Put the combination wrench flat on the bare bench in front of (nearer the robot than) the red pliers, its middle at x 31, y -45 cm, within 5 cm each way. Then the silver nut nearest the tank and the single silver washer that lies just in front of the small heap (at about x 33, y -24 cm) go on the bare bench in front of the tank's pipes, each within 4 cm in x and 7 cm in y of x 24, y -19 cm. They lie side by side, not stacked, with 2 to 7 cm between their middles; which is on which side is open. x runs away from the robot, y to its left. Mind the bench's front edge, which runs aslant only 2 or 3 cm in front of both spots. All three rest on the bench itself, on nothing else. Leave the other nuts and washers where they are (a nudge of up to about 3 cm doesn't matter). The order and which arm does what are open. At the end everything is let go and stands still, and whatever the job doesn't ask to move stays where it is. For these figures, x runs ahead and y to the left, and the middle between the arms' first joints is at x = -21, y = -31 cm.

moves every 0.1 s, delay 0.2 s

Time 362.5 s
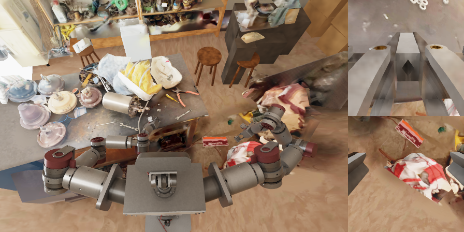C560 R612774376501596529574480564082e658729341 L475802416514571569590462520000e400747347

L498502489
L498502494
L499502497
L500502499
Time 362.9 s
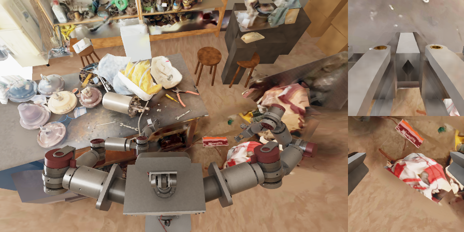C560 R612774376501596529574480564082e658729341 L475801412514571569590462520000e399749346

L499502499
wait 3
L500502499
L498494500500500501514
L497485501501499502505
L492489505504497507505
L489494509506496512500
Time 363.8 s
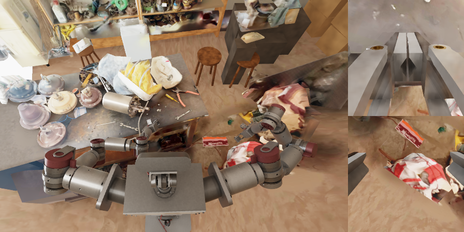C560 R612774376501596529574480564082e658729341 L473800412512572569591464522006e401748346

L487495510507495514507
L487494511508495514506
L486495511509494515508
L485496511509494515506
